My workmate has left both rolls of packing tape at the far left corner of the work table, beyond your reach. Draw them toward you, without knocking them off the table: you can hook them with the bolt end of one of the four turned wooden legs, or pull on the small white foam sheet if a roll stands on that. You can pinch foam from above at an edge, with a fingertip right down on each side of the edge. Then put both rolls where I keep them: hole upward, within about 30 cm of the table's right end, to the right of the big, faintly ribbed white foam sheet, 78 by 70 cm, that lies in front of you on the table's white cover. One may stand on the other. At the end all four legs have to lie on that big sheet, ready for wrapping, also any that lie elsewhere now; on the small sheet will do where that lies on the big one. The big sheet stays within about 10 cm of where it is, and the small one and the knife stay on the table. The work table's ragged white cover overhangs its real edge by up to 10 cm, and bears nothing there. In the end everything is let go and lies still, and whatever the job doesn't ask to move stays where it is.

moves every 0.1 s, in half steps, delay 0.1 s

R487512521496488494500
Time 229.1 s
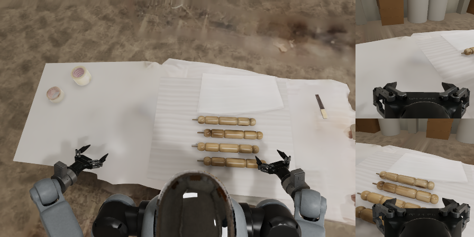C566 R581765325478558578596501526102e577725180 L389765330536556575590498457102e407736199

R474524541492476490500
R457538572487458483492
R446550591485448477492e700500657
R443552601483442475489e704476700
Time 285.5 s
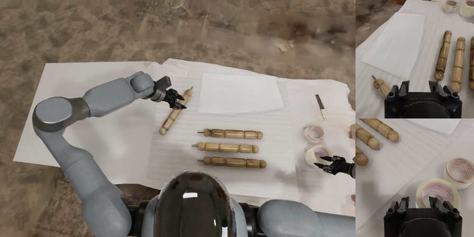C566 R653796322465583544578500563045e639675238 L491759384556581514524500403046e391655318

R502406502
R500428502
R500448502e493482476
R498476498e498484492
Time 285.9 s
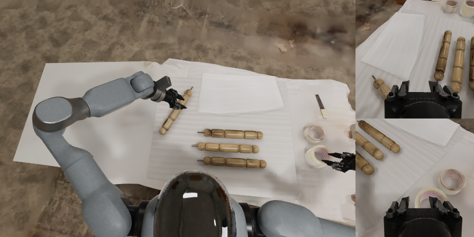C566 R654780322465582545578499563045e637672227 L491759384556581514524500403046e391655318

R498494496
R496500496
hold
hold
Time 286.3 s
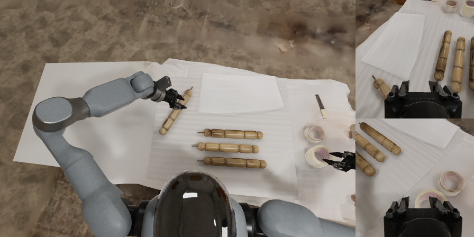C566 R654778322465582545578499563045e637670227 L491759384556581514524500403046e391655318

hold
hold
hold
hold
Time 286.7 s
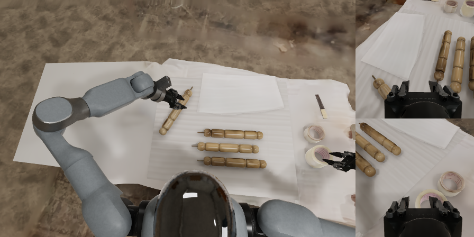C566 R654778322465582545578499563045e637670226 L491759384556581514524500403046e391655318

hold
hold
hold
hold
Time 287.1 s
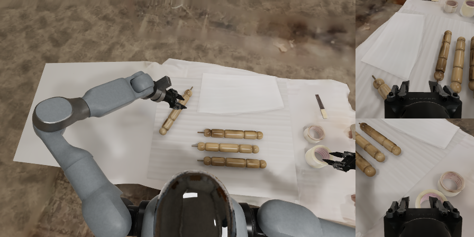C566 R654778322465582545578499563045e637670226 L491759384556581514524500403046e391655318

hold
hold
hold
hold
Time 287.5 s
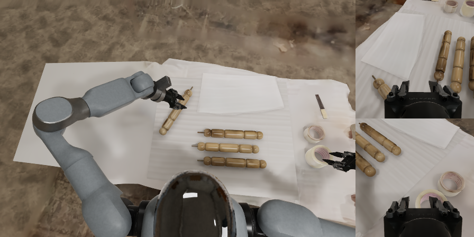C566 R654778322465582545578499563045e637670226 L491759384556581514524500403046e391655318

done
